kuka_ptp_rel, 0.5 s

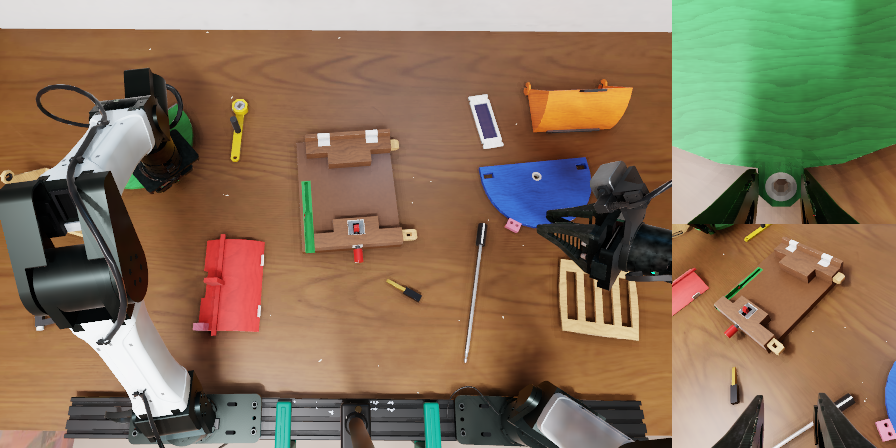R joints -32 76 63 -78 -57 -76, 251 -243 232, 46 71 -54, 74 -64 -21, 23. L joints 8 120 83 -45 -8 -34, 412 340 27, 12 17 -98, 69 -72 -4, 20. Camera 63 34 786, 32 0 -95, 1 -100 0

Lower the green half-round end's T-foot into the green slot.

R: GRIP(22.3)
L: PTP_REL {A1 0.11, A2 0.12, A3 0.56, A4 -0.32, A5 0.28, A6 0.07}
L: GRIP(7.6)
